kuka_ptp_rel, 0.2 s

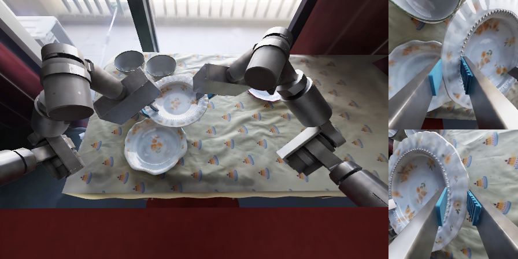R joints 155 -104 43 79 39 -99 -122, 429 -36 115, 31 38 -87, 17 -93 -34, 26. L joints -127 -95 149 -121 -22 123 -109, 366 135 116, 32 -19 -93, 50 -80 34, 25. Torso joints 57. Base. Head 0 62. Camera 61 0 569, 47 -1 -89, 0 -100 1

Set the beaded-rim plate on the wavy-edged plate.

R: PTP_REL {A1 -1.05, A2 -0.65, A3 -0.77, A4 1.70, A5 -0.79, A6 -0.67, A7 1.55}
R: GRIP(0.0)
L: PTP_REL {A1 1.14, A2 0.66, A3 0.83, A4 -3.00, A5 0.24, A6 1.68, A7 -1.16}
L: GRIP(0.0)
